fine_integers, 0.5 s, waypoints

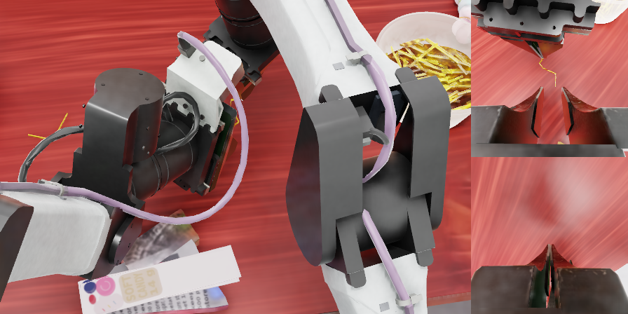R 481 -65 80, 20 -26 -94, -77 -64 1, 0. L 423 -34 64, 71 -60 -36, -64 -77 2, 28. Camera -1 2 690, 53 -7 -84, -3 -100 6
48097,-6537,7998,26761,-12491,4458,40,42278,-3365,6389,21704,-7673,14758,2846

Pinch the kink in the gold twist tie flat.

48096,-6538,7812,26752,-12487,4426,0,43170,-4378,6719,21423,-8228,14601,2818
